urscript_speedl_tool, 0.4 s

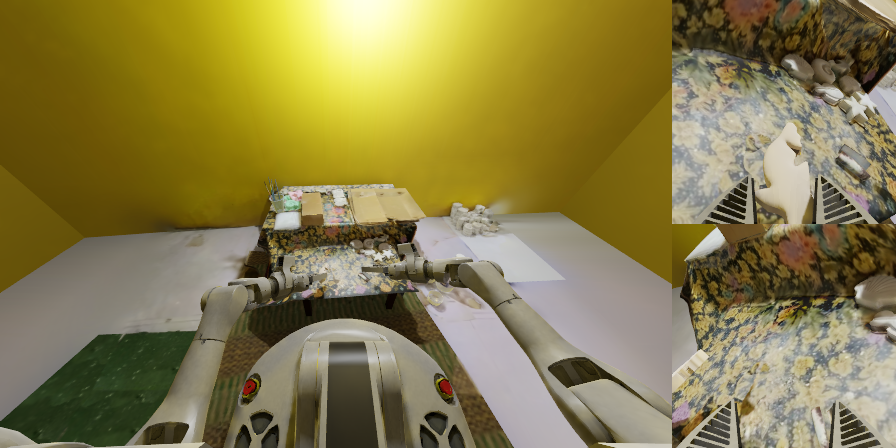R 142 653 506, -68 56 47, 73 47 49, 69. L -73 666 478, 56 58 59, 82 -49 -29, 45. Base. Camera 756, 0 63 78, 100 1 0

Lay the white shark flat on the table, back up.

speedl(in_tool([0.021, -0.084, -0.078, 0.33, 0.31, 0.75]), a=5) # right
rq_move(105) # right
speedl(in_tool([0.052, 0.108, -0.025, -0.37, 0.14, -0.72]), a=5) # left
rq_move(184) # left
set_base([0.000, 0.000, 0.000])
